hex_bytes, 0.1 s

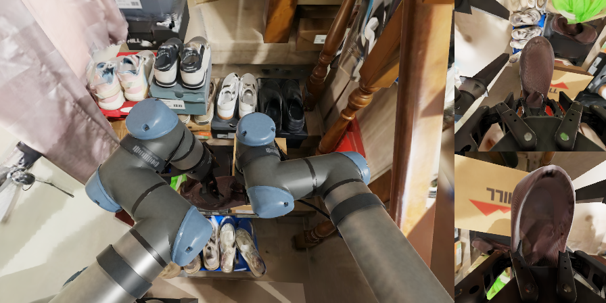R 42 677 250, -1 100 -4, 13 -4 -99, 57. L -36 593 243, 32 95 1, -13 3 99, 88. Camera 1355, -2 87 50, 100 2 0

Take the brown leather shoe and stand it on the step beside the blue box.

7CD800783800800800D03800800800800800800002
